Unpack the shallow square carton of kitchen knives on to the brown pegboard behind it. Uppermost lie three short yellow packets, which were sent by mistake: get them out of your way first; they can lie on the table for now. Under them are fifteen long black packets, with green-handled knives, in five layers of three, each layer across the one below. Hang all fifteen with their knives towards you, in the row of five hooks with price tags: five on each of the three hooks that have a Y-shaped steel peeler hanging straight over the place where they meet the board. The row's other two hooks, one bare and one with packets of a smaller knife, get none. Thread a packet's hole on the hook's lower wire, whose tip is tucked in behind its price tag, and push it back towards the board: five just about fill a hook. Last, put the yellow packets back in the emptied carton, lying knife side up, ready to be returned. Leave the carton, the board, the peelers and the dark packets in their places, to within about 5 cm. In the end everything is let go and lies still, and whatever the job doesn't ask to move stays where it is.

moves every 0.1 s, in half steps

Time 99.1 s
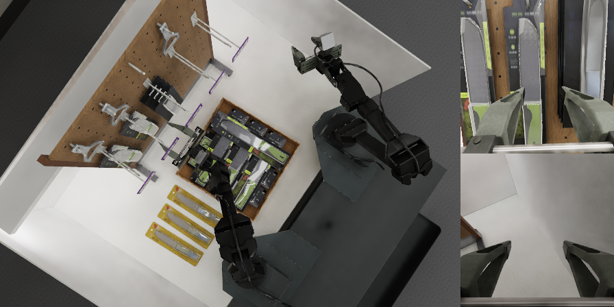C587 R561792356458556572411491456069 L448781281420472553556499583053

L555548514481498472500
L543538510485498477500
L550540510483498475500
L554544510481498472500
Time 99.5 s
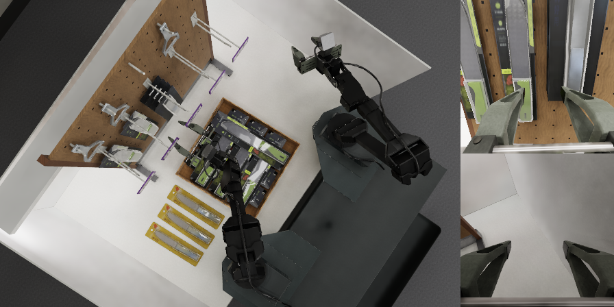C587 R561792356458556572411491456069 L455789283416491553554499584053

L546530508486500478500
L554528512486500476500
L557532513483498471500
L545522511487500477500
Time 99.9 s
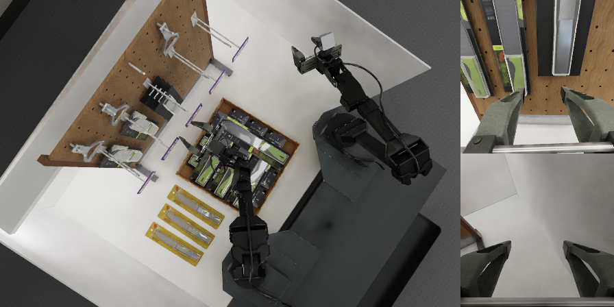C587 R561792356458556572411491456069 L464797285415511552552501585053

L554520512488502474500
L557528510485500469500
L568532512483500463500
L576536514481500460500
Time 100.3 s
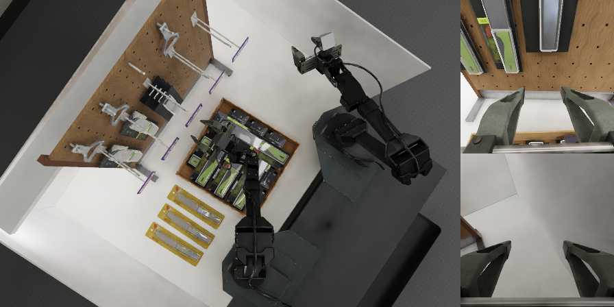C587 R561792356458556572411491456069 L473804286419532549552501586053

L573536509481500460500
L573538509482500459500
L572540507485500459500
L574542506484502461500
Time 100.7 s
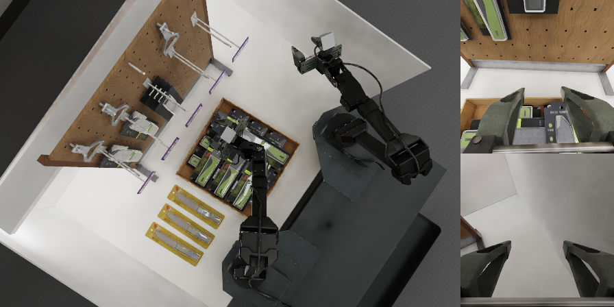C587 R561792356458556572411491456069 L485812286429556542551499586053

L554530505490502473500
L553536504490502473500
L560548504486504471500
L555544504488504474500
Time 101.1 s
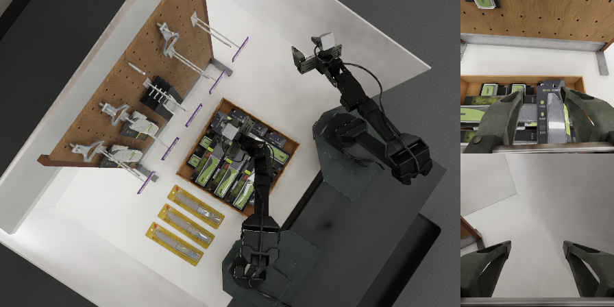C587 R561792356458556572411491456069 L494818286440571537550497587053

L559546502489504476500
L562550502488504474500
L562552502489506476500
L544536502493504483500
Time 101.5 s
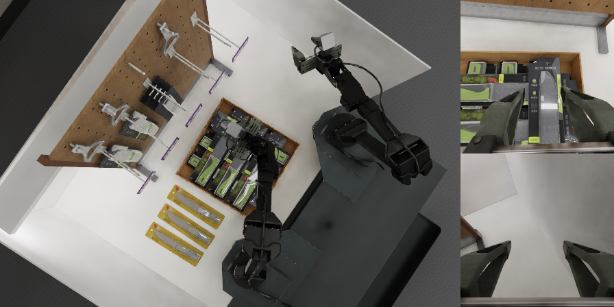C587 R561792356458556572411491456069 L503826285451581533550495586053

L534532501496504486500
L527532501496504491500
L527530504496504491500
L524528503496504493500
